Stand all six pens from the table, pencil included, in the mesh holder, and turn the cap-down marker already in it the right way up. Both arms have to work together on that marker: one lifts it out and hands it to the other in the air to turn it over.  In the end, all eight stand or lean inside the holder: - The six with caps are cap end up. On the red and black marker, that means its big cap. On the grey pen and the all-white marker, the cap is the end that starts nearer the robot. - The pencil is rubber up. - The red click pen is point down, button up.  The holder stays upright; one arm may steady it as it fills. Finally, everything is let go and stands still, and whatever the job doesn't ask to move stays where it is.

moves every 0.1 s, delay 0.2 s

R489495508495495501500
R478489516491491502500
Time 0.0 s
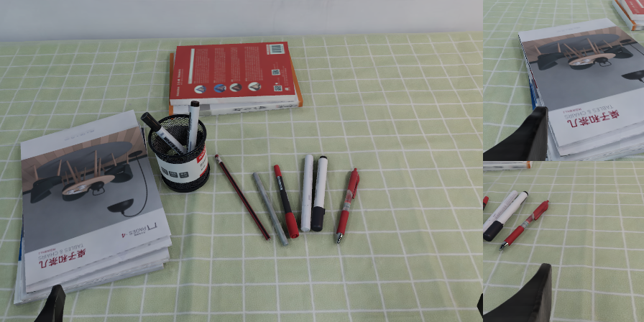C553 R574610287484538591599506514100 L435608289499530595600499501100

R470483525490489502500
R467478531492490502500
R470482529493492502500
R469485529494493502495
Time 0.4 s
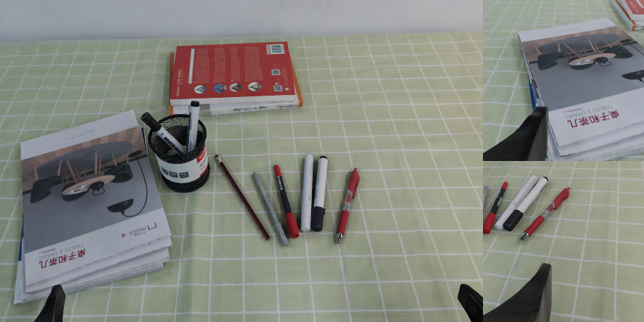C553 R566608292474550583597511524100 L435608289499530595600499501100

R468488530493494502495
R465489532493494502492
R473491525495495502492
R472492524496496502492
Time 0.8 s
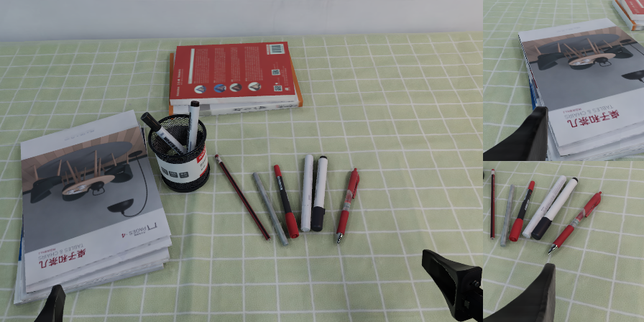C553 R557605301467557575594514531093 L435608289499530595600499501100

R469494526496495501492
R464493530495494501492
R472493524497495501492
R471495523497495501492
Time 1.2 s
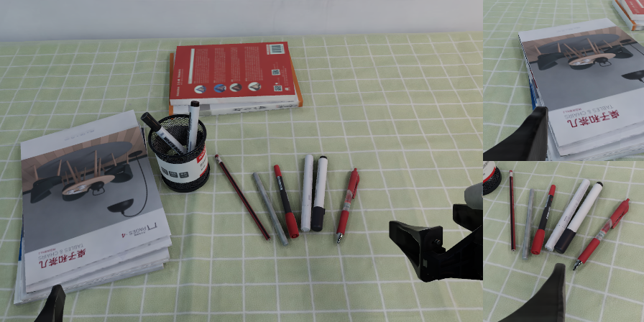C553 R547604309463562569592518534081 L435608289499530595600499501100

R467496523496495501492
R462497526495494501492
R470497521496495501492
R470498520496495502492
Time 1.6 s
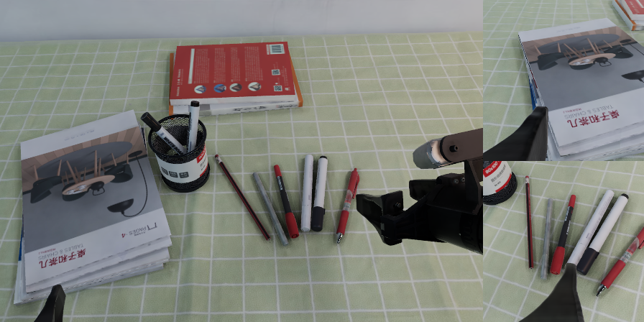C553 R538603317459565564591521537069 L435608289499530595600499501100

R467498522496494502492
R462497525495493503492
R469497520496494502492
R469496520497494502492
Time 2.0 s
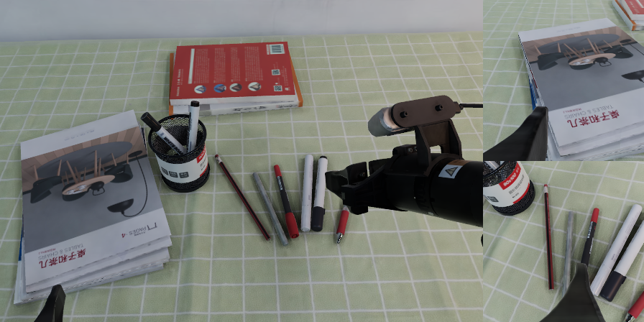C553 R529603325455567559588524540057 L435608289499530595600499501100

R466497521497494503492
R462496525497493503492
R469497519497494503492
R469497519497494503492
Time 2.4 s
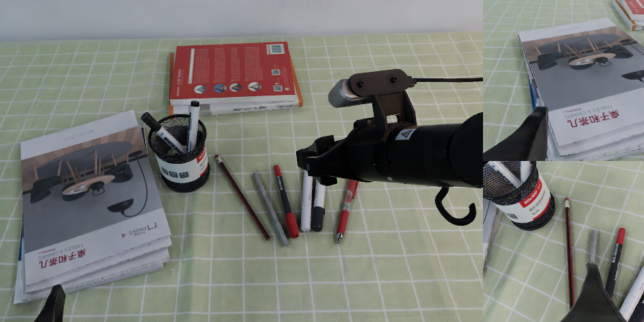C553 R521602331451568555586528543047 L435608289499530595600499501100

R467497522497493504494
R463497526497492505500
R470497519498493504500
R469499519498493504500
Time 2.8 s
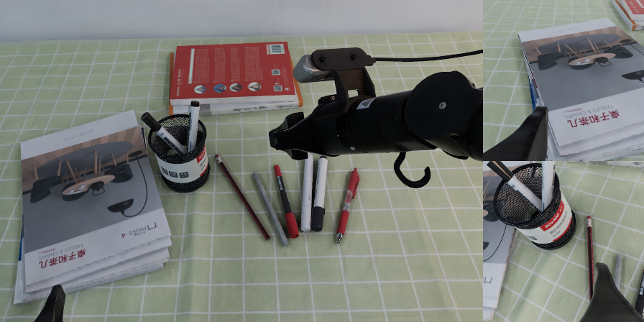C553 R509602340444567549581533548037 L435608289499530595600499501100

R467499521498492504500
R464500524497492505500
R471500519498493504500
R474502515498494504500
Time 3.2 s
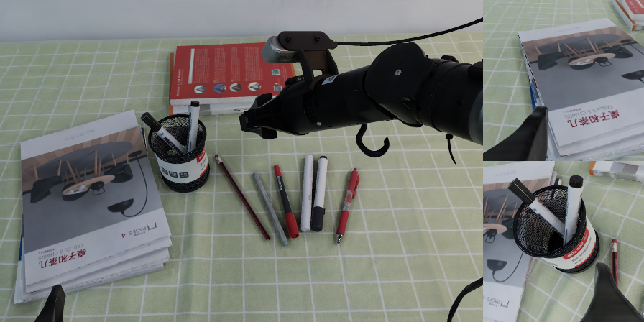C553 R500603348438566543576538552037 L435608289499530595600499501100

R477502513498494504500
R479503511498494504500
R482502509499495503500
R485501508499496502500
